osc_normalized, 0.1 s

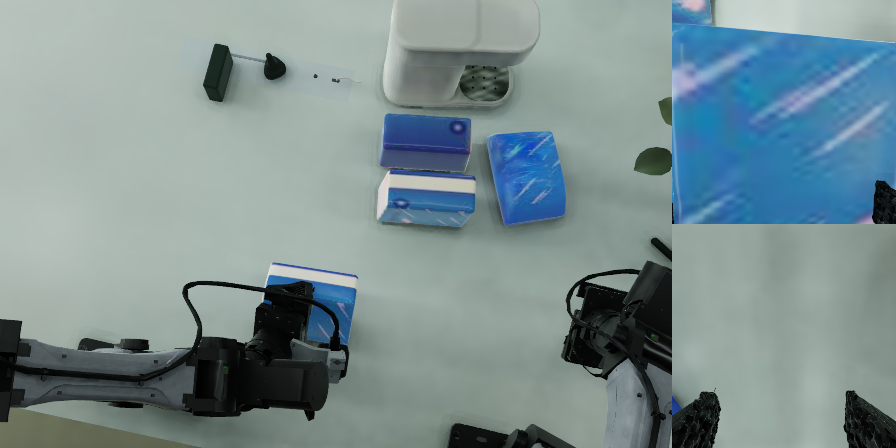R 218 -325 68, 26 4 -96, -96 3 -26, 63. L 136 66 77, 62 -23 -75, -78 -4 -63, 87. Camera 57 -2 1072, 21 5 -98, 22 -98 0

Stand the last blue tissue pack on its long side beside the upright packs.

[0.000, 0.000, 0.000, 0.000, 0.000, 0.000, -0.33, -0.050, 0.008, -0.020, 0.029, -0.056, -0.018, -0.84]
